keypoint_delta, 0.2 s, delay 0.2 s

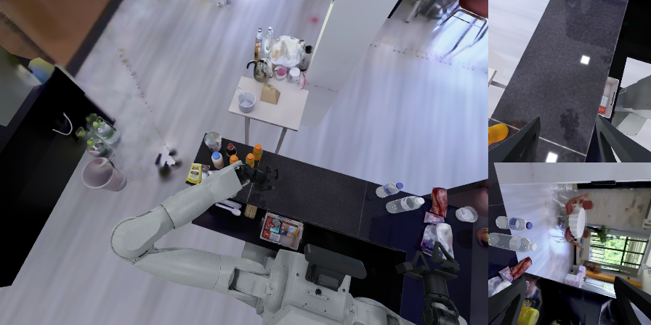R 603 856 -26, 28 35 89, 11 -94 33, 89. L 124 1077 258, 64 77 1, 2 0 -100, 56. Camera 1340, 0 95 31, 100 0 0

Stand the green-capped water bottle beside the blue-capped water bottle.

R500500500500496502500504498 L467495499503498507502497498
